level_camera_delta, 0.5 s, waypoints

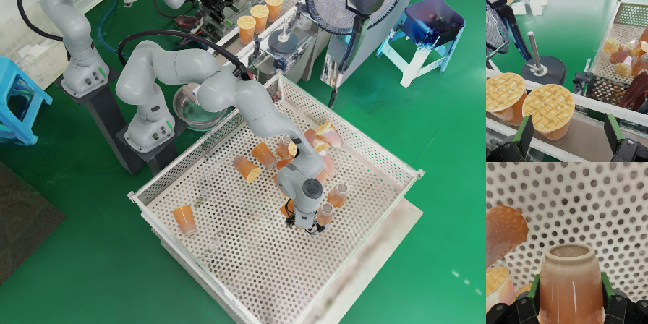R 230 1480 521, 0 100 4, -80 3 -60, 69. L -33 1237 1405, 82 48 -31, -35 -1 -94, 88. Camera 1399, 0 88 47, 100 0 0

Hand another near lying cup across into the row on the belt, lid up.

R465448576512499513459 L495486457496514497500
